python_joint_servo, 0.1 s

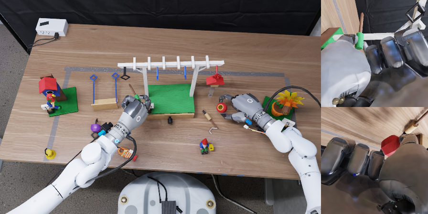R joints -52 -47 -15 -77 -36 36 1, 550 -210 63, 19 50 -85, -96 -10 -27, 40, tips -49 -141 236, -47 -191 237, -20 -146 137, 1 -146 132, 19 -154 122. L joints 66 56 31 -121 121 13 -3, 523 140 161, 88 21 -43, 43 -75 50, 12, tips -30 159 229, -31 180 231, -8 146 136, 12 148 130, 31 153 121. Camera 26 25 1133, 43 2 -90, 5 -100 0
right.servo_j([-0.910, -0.818, -0.267, -1.342, -0.630, 0.632, 0.009])
right.gripper.move(0.040)
right.move_thumb(-0.049, -0.141, 0.236)
right.move_index(-0.047, -0.191, 0.237)
right.move_middle(-0.020, -0.146, 0.137)
right.move_ring(0.001, -0.146, 0.132)
right.move_little(0.019, -0.154, 0.122)
left.servo_j([1.148, 0.976, 0.534, -2.120, 2.104, 0.218, -0.052])
left.gripper.move(0.012)
left.move_thumb(-0.030, 0.159, 0.229)
left.move_index(-0.031, 0.180, 0.231)
left.move_middle(-0.008, 0.146, 0.136)
left.move_ring(0.012, 0.148, 0.130)
left.move_little(0.031, 0.153, 0.121)

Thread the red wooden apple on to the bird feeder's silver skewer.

right.servo_j([-0.876, -0.746, -0.284, -1.248, -0.517, 0.654, 0.040])
right.gripper.move(0.000)
left.gripper.move(0.000)
left.move_thumb(-0.031, 0.158, 0.229)
left.move_ring(0.012, 0.148, 0.131)
